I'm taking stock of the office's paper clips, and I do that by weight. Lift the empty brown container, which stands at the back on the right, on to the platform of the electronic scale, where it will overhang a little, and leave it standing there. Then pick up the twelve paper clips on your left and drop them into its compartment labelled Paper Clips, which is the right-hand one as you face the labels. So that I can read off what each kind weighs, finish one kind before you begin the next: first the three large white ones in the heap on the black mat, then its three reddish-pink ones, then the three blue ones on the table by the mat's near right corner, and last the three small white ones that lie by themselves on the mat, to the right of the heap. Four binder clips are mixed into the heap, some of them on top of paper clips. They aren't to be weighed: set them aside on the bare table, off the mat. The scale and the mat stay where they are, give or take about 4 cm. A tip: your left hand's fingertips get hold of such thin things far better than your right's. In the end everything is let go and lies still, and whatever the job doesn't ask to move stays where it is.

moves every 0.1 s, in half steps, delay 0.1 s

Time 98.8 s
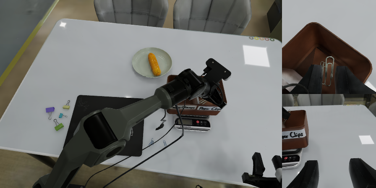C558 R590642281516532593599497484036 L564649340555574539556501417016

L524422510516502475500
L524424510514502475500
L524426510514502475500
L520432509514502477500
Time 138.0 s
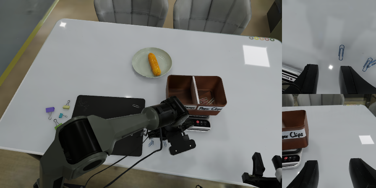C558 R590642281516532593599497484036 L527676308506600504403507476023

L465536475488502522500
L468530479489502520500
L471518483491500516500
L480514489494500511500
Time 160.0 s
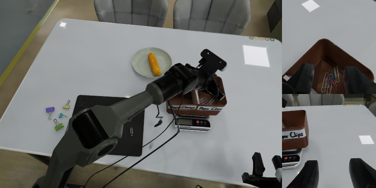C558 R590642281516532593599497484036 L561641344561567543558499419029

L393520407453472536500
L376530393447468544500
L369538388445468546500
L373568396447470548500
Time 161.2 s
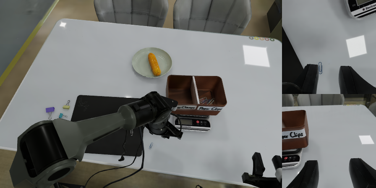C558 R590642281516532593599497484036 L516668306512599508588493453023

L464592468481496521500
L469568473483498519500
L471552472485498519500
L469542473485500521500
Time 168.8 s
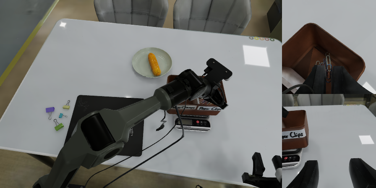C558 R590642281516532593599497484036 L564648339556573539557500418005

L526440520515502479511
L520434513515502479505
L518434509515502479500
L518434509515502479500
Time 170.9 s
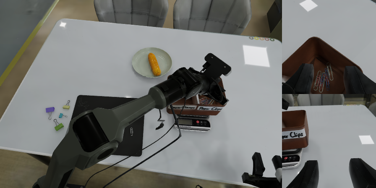C558 R590642281516532593599497484036 L564641340562566542556500417035

L347518483452454528500
L324526481445448534500
L318532478444446538500
L321556476444448538500
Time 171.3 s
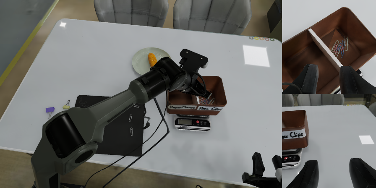C558 R590642281516532593599497484036 L540639338544581538576489436024

L327580471442448538500
L343616472445454536500
L359642469447460533500
L369656468450464531500
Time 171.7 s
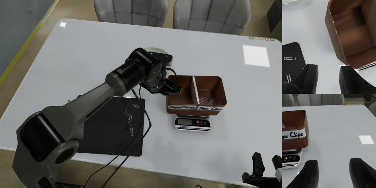C558 R590642281516532593599497484036 L514647336522594525592488462024

L375660467452466530500
L395648469460470525500
L414640470463476522500
L442618471470484517500
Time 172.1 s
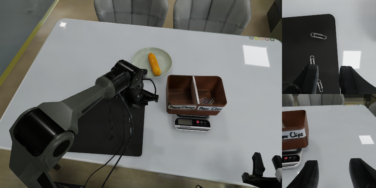C558 R590642281516532593599497484036 L497666334510599512598492480024

L462598470474492517500
L475570470478496514500
L479552469480498514500
L478542467480498514500
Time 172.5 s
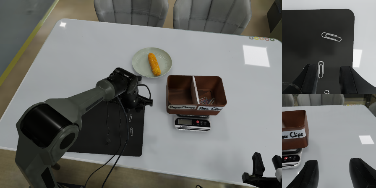C558 R590642281516532593599497484036 L493675334508599509599493485024

L478540465480498514500
L476540466478498514500
L476540466478498514500
L479532469482498511500
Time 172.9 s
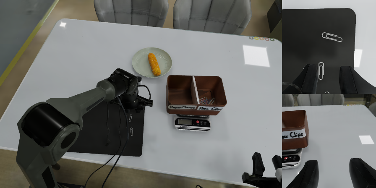C558 R590642281516532593599497484036 L493677334508599508599494485024

L483520474485498509500
L489510484491498506500
L494504491494498503500
L497500496
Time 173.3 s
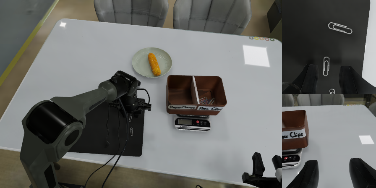C558 R590642281516532593599497484036 L491680331504600502599497486024

hold
hold
hold
hold
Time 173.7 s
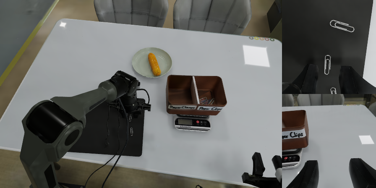C558 R590642281516532593599497484036 L491680330503600501599497487024

L503504504502498500493
L507508507504496497493
L507510507
L505512507
L505514505
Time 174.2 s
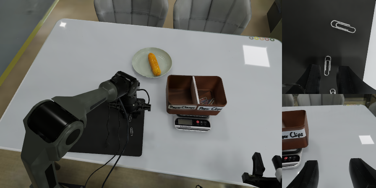C558 R590642281516532593599497484036 L491681330503600500599497488018

L505516503
L505516503
L505516503
L505516503
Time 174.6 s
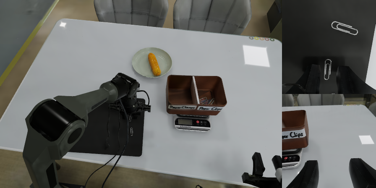C558 R590642281516532593599497484036 L491683330503600501599497489018

L505516503
L505514503
L505514503
L505514503
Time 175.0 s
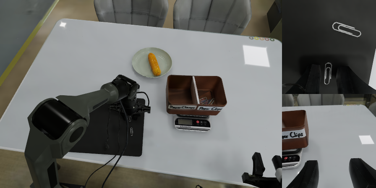C558 R590642281516532593599497484036 L491685330503600501599497489018

L500500500500500500500
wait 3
L502504502
L500504502
L500504502500500500489
L500504500500500500489
L502504500500500500495
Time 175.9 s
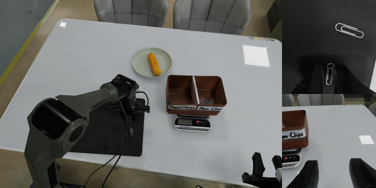C558 R590642281516532593599497484036 L490685331503600500599497490009

L506504499
L506504499
L506504499
L506496499
L506488499
L506470499
L504454499
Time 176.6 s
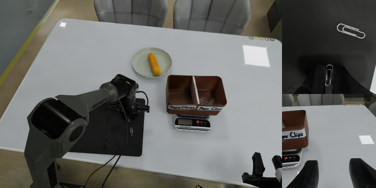C558 R590642281516532593599497484036 L490685331503600500599497490006

L500442500
L498434500
L496448501
L496466501
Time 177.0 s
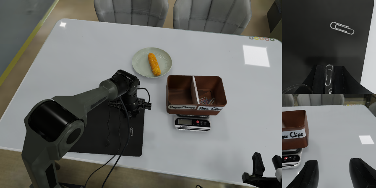C558 R590642281516532593599497484036 L491679331503600500599497490006

L494478499
L494482501
L494482501
L494482501
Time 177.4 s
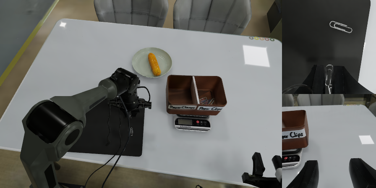C558 R590642281516532593599497484036 L491678331503600500599497490006

L496486501
L496490503
L498496502
hold
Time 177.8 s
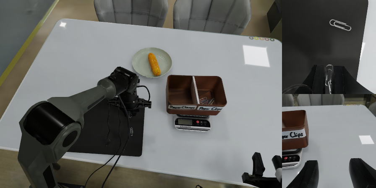C558 R590642281516532593599497484036 L491676330504600500599497490006

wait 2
L518474499508506497495
L540450497513512494495
L572410492520522488495
L595384486526528485507
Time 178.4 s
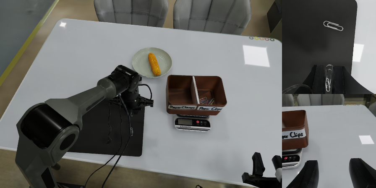C558 R590642281516532593599497484036 L494671331506600504599495486006

L606368480530532483500
L610366479533532480500
L626384477537536479500
L642402474541542479500
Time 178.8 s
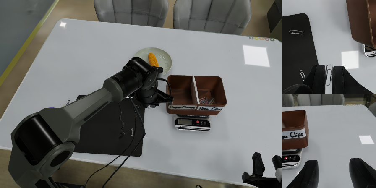C558 R590642281516532593599497484036 L509653328515598516595490470006

L659436471547548476500
L672460473552552471500
L684474483557558466500
L689472492561560463500
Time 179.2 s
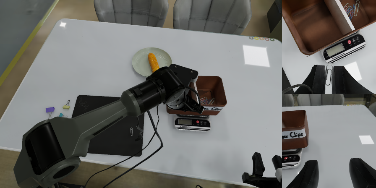C558 R590642281516532593599497484036 L535641321533589532581490443006

L666462545559554464500
L640454594553546465500
L600462621542530471500
L568472626530518475500
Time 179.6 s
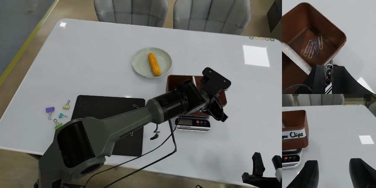C558 R590642281516532593599497484036 L559643327553575538560498420006

L547474596521508478500
L536468567517506479500
L529454538515504479514
L526444522515504479510
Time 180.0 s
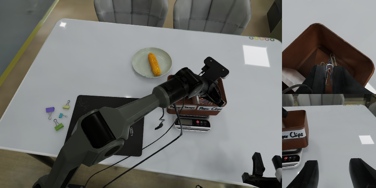C558 R590642281516532593599497484036 L563649342556573539557501418009

L523438514515502479500
L522438510515502479500
L520440511513502480500
L520440511513502480500
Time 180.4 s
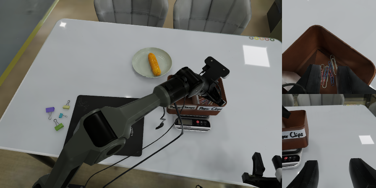C558 R590642281516532593599497484036 L564649342557573539556501417017

L504444501513502482529
L486454492509500484529
L486468490506500489517
L493482497505500493500
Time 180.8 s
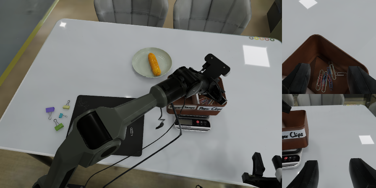C558 R590642281516532593599497484036 L564643341561567541555501416044

L500490502
L501494504
L501492504
L503490504
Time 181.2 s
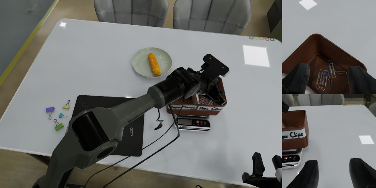C558 R590642281516532593599497484036 L563643341562567541555501416045

L503492504
L500494502
hold
hold
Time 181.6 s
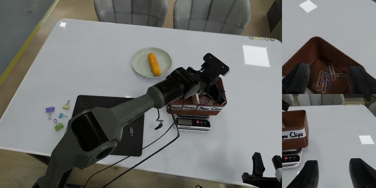C558 R590642281516532593599497484036 L564642341563565542555501416045

hold
hold
L472504493489488504478
L446506483479478510478
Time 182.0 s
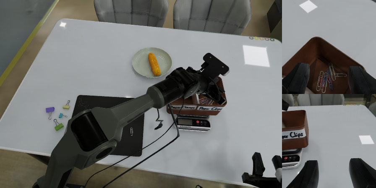C558 R590642281516532593599497484036 L563642341563565542555500417040

L403510468464460516488
L371516457455450522500
L354522452447442525500
L347526449446440527500
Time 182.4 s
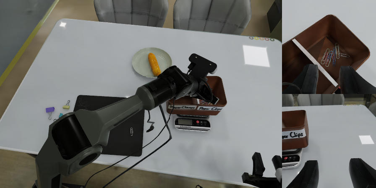C558 R590642281516532593599497484036 L549640336550576541572490431024

L343538450444438530500
L343550450443440532500
L354582452447444533500
L364610452448450531500
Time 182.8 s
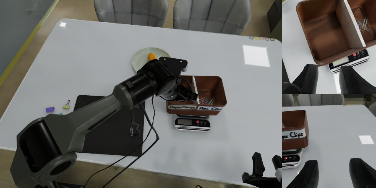C558 R590642281516532593599497484036 L525640329530589533591484461024

L380634451452456528500
L386646452454460528500
L395648453456462526500
L397646455458464525500
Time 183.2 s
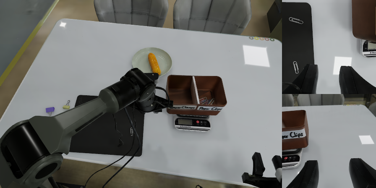C558 R590642281516532593599497484036 L507656322515597518598487487024

L411638456463470522500
L426630460467474522500
L450610466473484519500
L462592470477490518500
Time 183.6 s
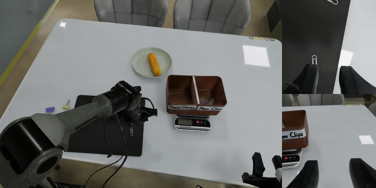C558 R590642281516532593599497484036 L496672319509599510599490503024

L471568471478494516500
L472552468480496516500
L472544468478498516500
L472540466479498518500
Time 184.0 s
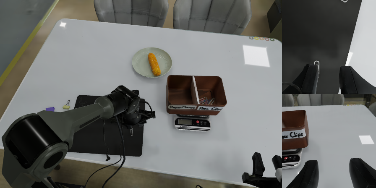C558 R590642281516532593599497484036 L496677319510599509599490506024

L472540466479498518500
L472540466479498518500
L475532470482500515500
L480520475486500513500
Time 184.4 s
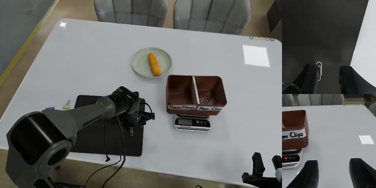C558 R590642281516532593599497484036 L494680318507600505600493507024

L487508484491500508500
L494504491495500505500
L497500496
hold
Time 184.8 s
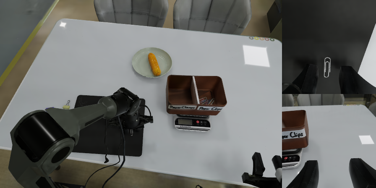C558 R590642281516532593599497484036 L492682316503600501600497507024

hold
hold
hold
L505502505504498497493
L508506509505496495493
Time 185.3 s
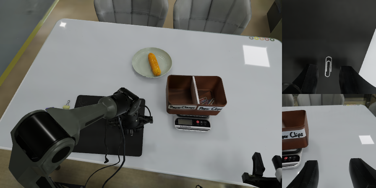C558 R590642281516532593599497484036 L492682315502600500600498508022

L508506509505496495500
L505510507506498497500
L503514504
L503518504
